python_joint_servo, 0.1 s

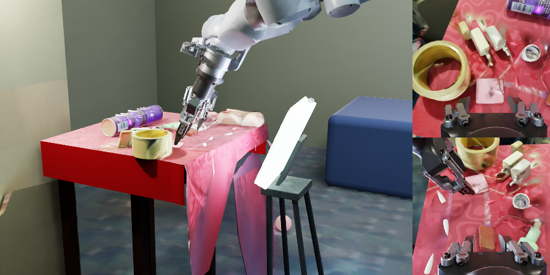R joints 9 89 -45 14 15 -3 -71, 665 11 25, 2 53 -85, 100 -3 1, 41. L joints -4 -63 56 -73 -130 15 -69, 631 134 20, 41 13 -90, 30 -96 0, 64. Camera -10 1180 347, 46 -85 -26, -88 -47 0
right.servo_j([0.156, 1.559, -0.791, 0.246, 0.270, -0.056, -1.247])
right.gripper.move(0.041)
left.servo_j([-0.074, -1.107, 0.972, -1.282, -2.260, 0.269, -1.207])
left.gripper.move(0.064)

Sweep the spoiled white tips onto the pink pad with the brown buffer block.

right.servo_j([0.151, 1.573, -0.792, 0.217, 0.271, -0.043, -1.244])
right.gripper.move(0.040)
left.servo_j([-0.073, -1.113, 0.979, -1.276, -2.259, 0.266, -1.200])
